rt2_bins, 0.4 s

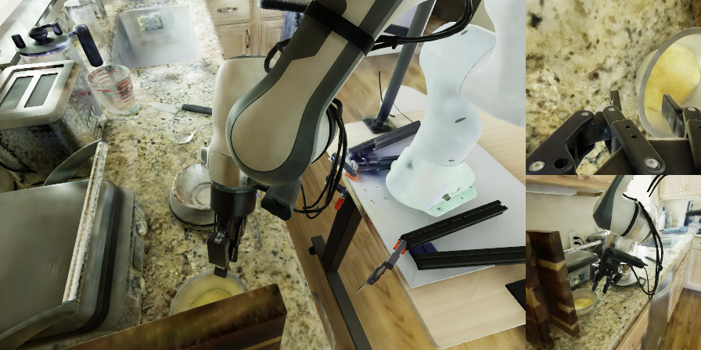R 514 133 66, 22 40 -89, 45 77 46, 43. Camera 509 365 556, -17 -64 -75, -97 25 0

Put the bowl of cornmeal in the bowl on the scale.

0 130 132 119 128 128 128 127
